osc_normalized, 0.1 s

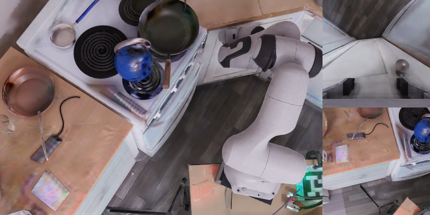R 207 -582 -108, 26 -35 -90, 87 48 6, 76. Camera 233 260 1569, 9 -23 -97, -92 -38 0

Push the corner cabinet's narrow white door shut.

[-0.044, 0.064, 0.064, 0.000, 0.004, -0.002, -1.00]
